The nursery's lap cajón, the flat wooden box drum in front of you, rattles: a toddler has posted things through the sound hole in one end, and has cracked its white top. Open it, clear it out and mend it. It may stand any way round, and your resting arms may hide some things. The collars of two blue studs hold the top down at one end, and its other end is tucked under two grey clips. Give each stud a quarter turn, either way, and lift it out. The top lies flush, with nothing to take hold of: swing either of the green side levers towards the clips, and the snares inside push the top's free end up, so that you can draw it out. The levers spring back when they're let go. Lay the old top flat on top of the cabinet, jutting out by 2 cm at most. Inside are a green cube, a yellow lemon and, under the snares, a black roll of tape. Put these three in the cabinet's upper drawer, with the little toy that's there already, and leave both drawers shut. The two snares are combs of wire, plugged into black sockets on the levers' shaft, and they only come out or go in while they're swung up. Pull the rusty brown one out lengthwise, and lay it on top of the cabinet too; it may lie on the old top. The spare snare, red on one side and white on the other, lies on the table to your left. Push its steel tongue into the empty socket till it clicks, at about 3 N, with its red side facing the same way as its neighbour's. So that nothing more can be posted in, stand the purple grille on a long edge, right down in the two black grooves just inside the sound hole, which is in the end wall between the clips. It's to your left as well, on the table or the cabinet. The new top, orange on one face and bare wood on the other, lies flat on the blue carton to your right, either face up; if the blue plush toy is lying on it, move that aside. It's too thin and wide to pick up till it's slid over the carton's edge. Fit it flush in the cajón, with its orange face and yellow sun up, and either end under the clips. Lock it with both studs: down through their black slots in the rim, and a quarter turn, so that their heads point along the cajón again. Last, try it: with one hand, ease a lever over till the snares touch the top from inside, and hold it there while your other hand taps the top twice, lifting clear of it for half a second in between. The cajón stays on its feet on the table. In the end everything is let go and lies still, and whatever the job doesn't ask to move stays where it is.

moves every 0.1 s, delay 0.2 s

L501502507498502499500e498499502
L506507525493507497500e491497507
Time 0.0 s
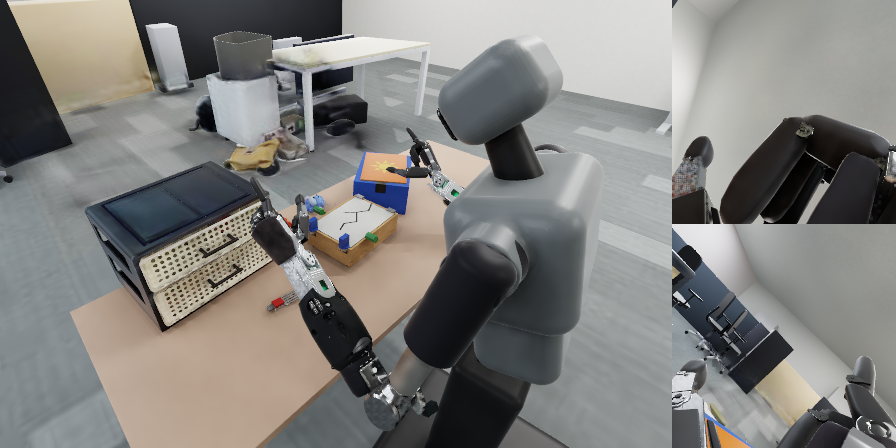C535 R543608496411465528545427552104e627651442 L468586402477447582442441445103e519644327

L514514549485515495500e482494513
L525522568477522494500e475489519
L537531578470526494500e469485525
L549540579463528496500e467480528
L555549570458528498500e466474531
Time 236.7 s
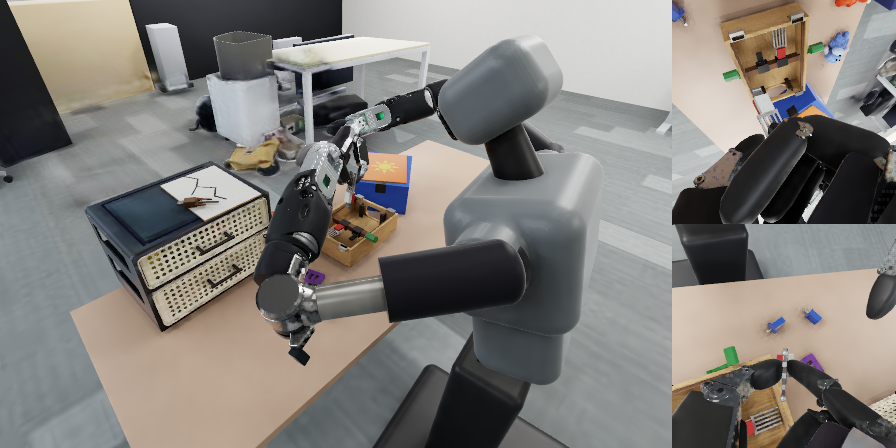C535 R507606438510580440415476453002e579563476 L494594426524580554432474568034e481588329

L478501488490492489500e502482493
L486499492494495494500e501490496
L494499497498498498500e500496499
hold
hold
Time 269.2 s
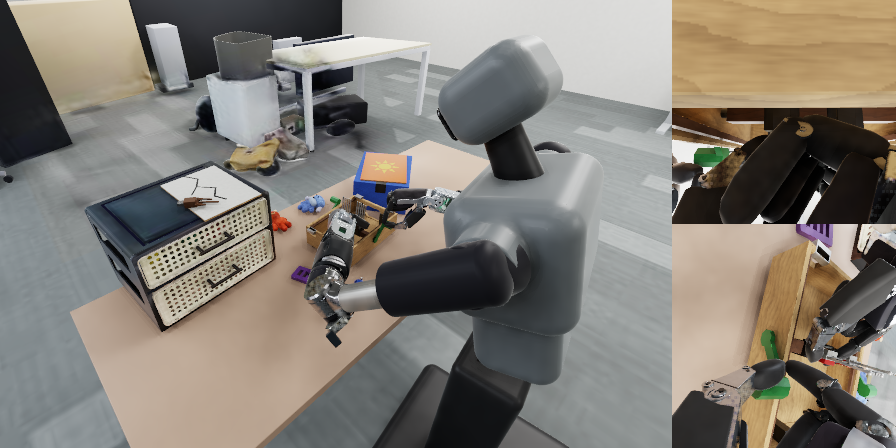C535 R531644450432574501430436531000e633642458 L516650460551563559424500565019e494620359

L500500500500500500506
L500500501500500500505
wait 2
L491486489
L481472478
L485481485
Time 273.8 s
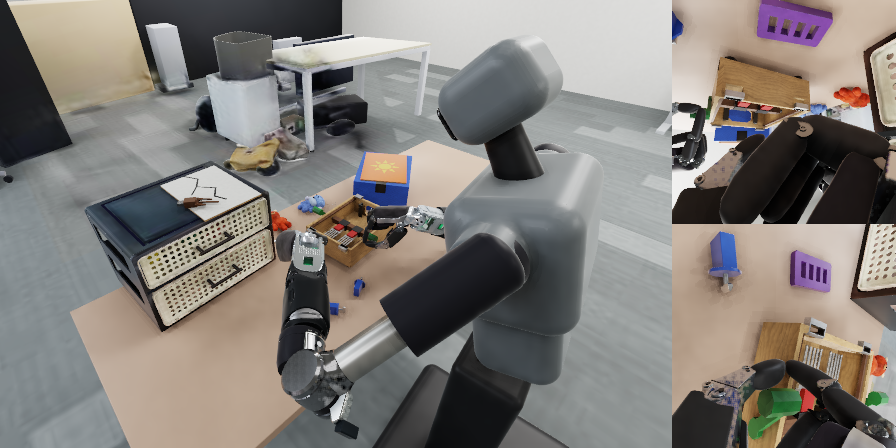C535 R517648432433574502430436532000e614649452 L481632418516563576402500521033e490610314

R497496493
R496495492
R496495492
R496484491
R495474490
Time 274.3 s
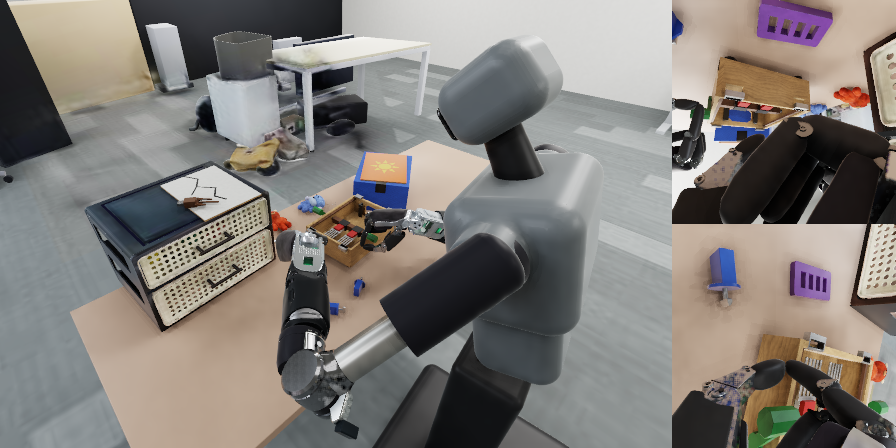C535 R515648429433574502430436532000e612651448 L481632418516563576402500521033e490610314

R496479492e487501496
R498491496e496503493
R500497499
R500497500
R500497499
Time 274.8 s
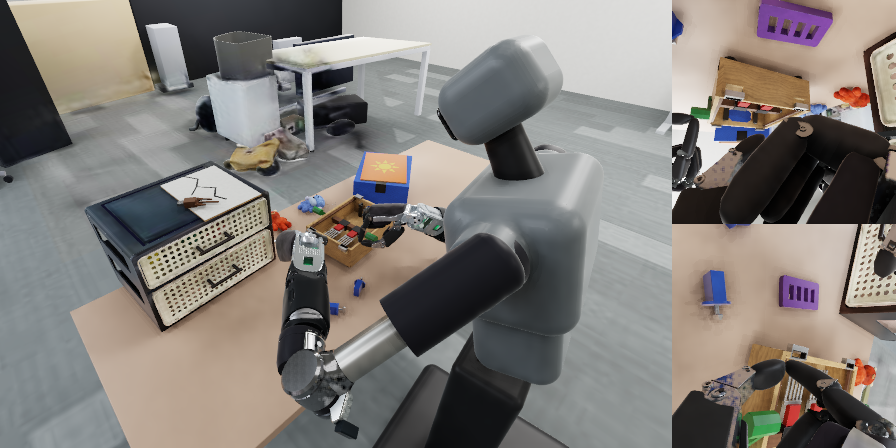C535 R513642427433574502430436532000e607651448 L481632418516563576402500521033e490610314

R500497499
R500498499
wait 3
L500500501e500501501
L500500506503503502500e499501504
L499499513506507506500e496500508
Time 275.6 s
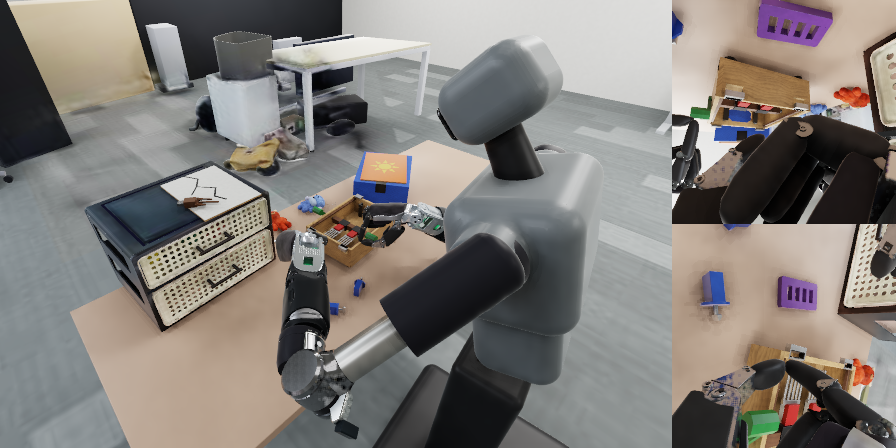C535 R513641427433574501430436532000e607651447 L481632418516563576402500521033e490610315

L500500518507510509500e494499513
L502501521507514511500e493499517
L506503522507519514500e493499520
L509507522506523517500e492497523
L512512520503527520500e492495525
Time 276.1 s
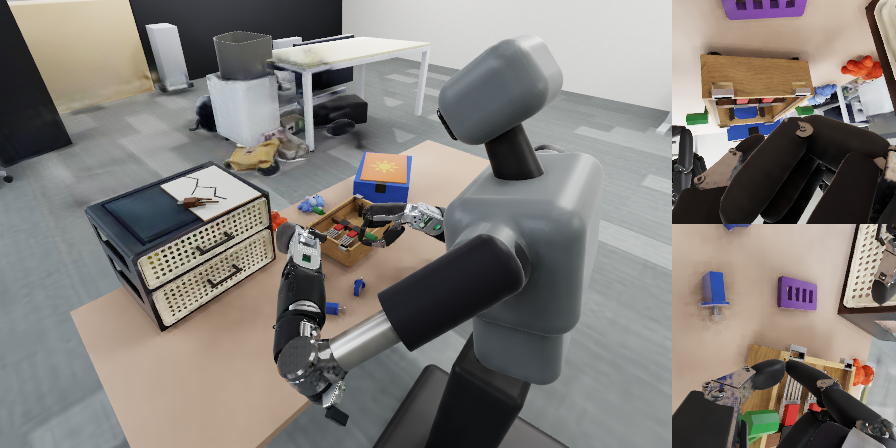C535 R513641427433574501430436532000e607651447 L482631426522556580410481539034e488610320

L513517516499531523500e492494527
L512523510495534525500e493493528
L507529503491534526500e494491528
L500532496488533528500e495490527
L492532491485532528500e496489526
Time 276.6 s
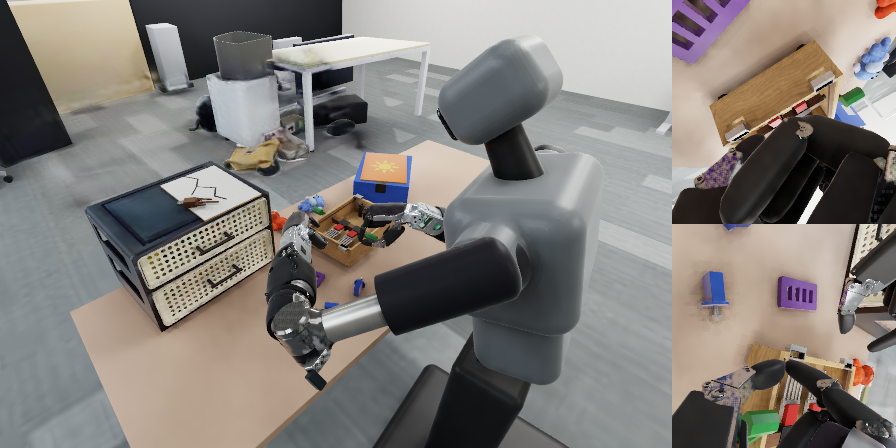C535 R513641427433574501430436532000e607651447 L488640434538569561459454579034e484607333

L484529487482530528500e497489525
L478523485481526527500e498489522
L474517485482521524500e499489519
L474511487484517520500e499491516
L479506490488512515500e500493511
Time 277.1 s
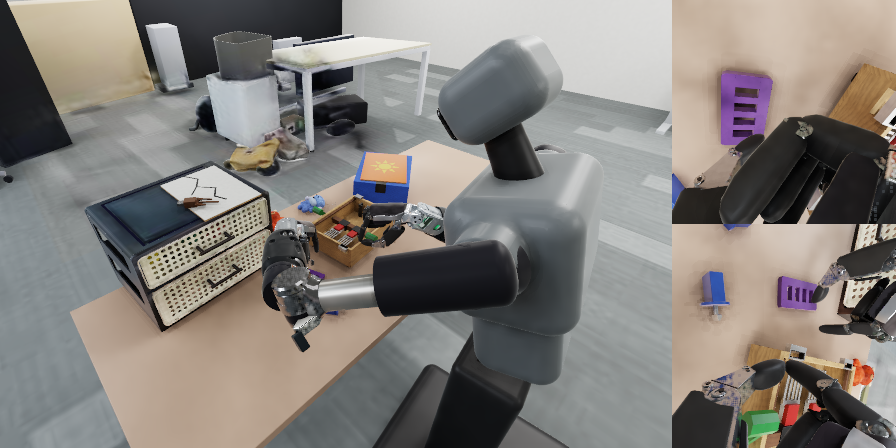C535 R513641427433574501430436532000e607651447 L480656426514598513533483593034e482602346

L487502494493506508500e500496506
L494501497497502503500e500498502
hold
hold
hold
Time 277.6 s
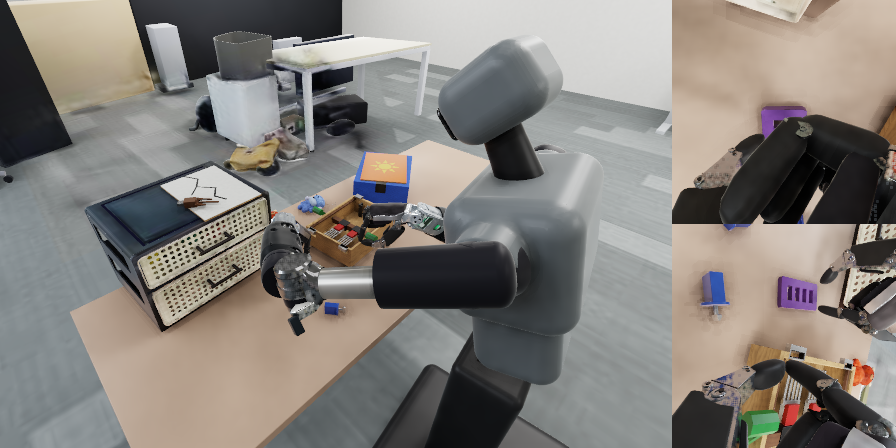C535 R513641427433574501430436532000e607651447 L474658423501600500544499590034e482600350

hold
L500501500500500500531
L500503500500500500531
L500504500500500500515
L500505500500500500505
L500505499
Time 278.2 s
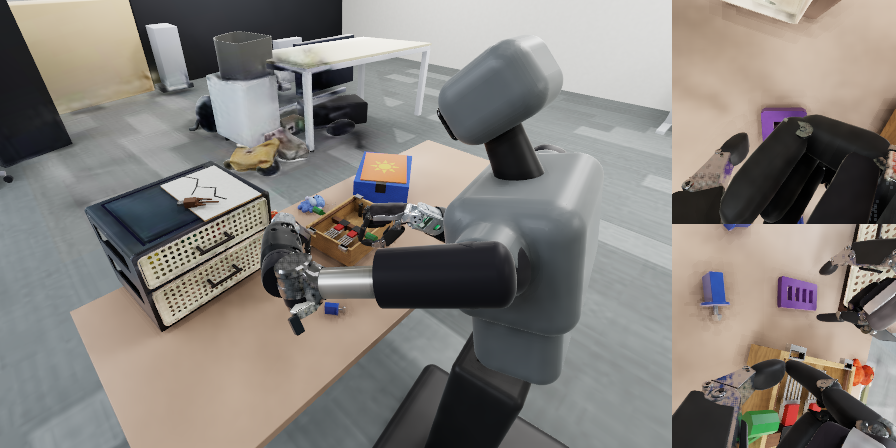C535 R513641427433574501430436532000e607651447 L474659424500600501544499590061e482600350

L501504499
L500504499
L500504500
L500504500
L500504500
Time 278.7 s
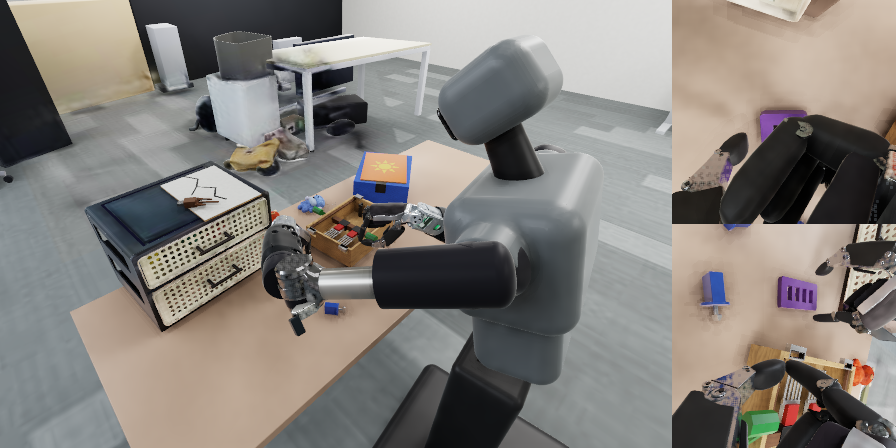C535 R513641427433574501430436532000e607651447 L474660424500600501544499590061e483601351

L500505499
L501505499
L501505499
L500504500
L500504500
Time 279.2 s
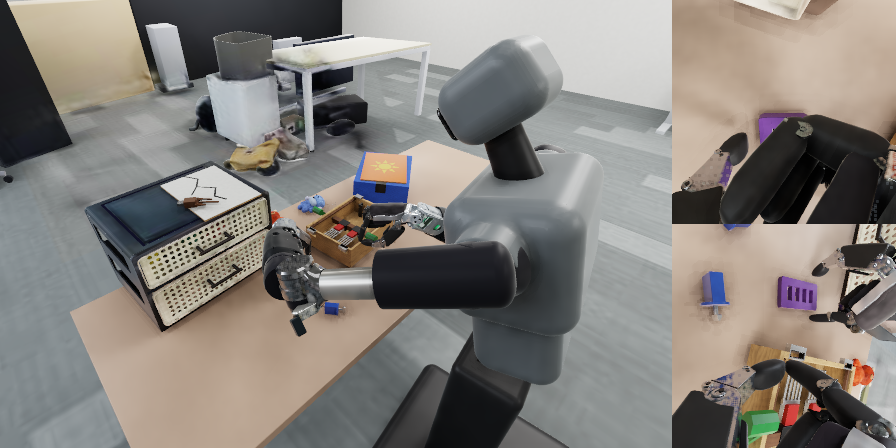C535 R513641427433574501430436532000e607651447 L474662424500600501545499590061e483602351

L500504499
L500505499
L500505499
L500504500
L500504500
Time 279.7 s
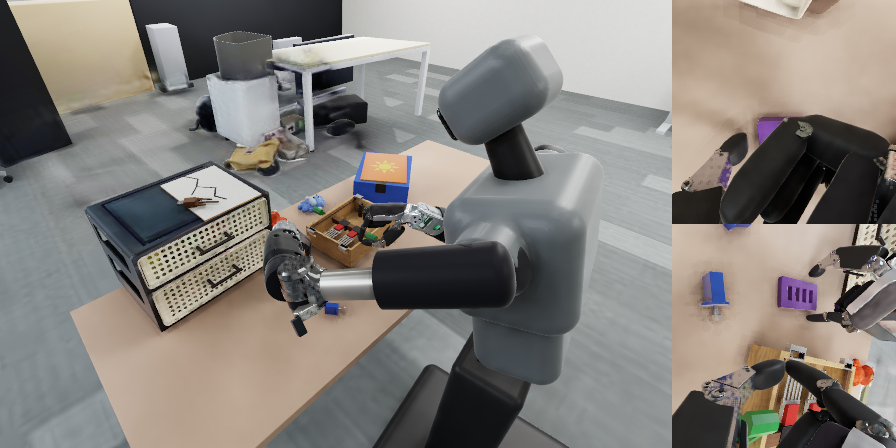C535 R513641427433574501430436532000e607651447 L474664424500600501544499590061e483602352

L501504499
L500503499
hold
hold
hold
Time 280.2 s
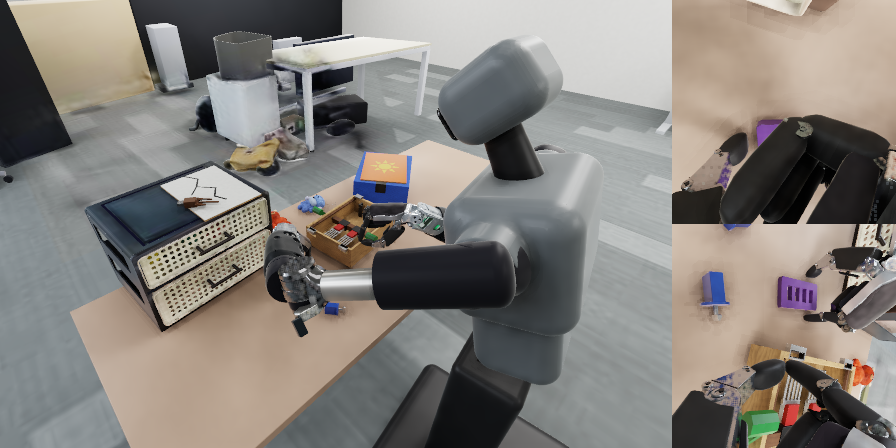C535 R513641427433574501430436532000e607651447 L474666424500600501544499590061e484603352

L500500500500500500460
L500500500500500500460
L500500500500500500460
L500500500500500500463
L500500500500500500463
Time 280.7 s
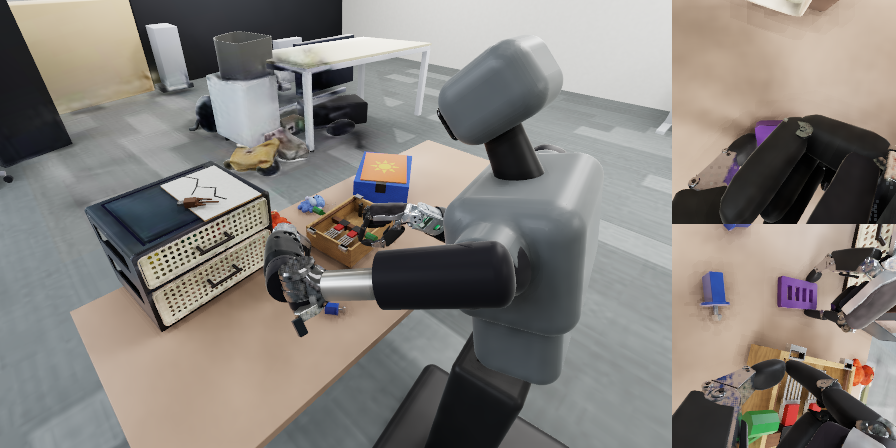C535 R513641427433574501430436532000e607651449 L474666424500600501544499590045e484603352

L500500500500500500463
R503492510e502496510
R511473529497501501500e505486530
R518456540496501502500e509476545
R516460530498500502500e507478536
R508481513e504489516
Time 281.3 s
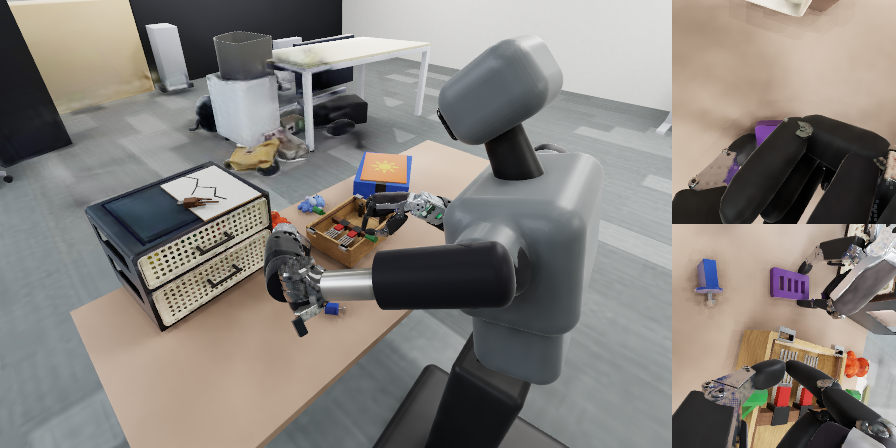C535 R517634433432574499430437534000e608648454 L474666424500600501544499590045e484603352

R502496504
hold
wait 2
R505504508e510498503
R516511525502501499500e531492508
R529516541504502498500e552483513
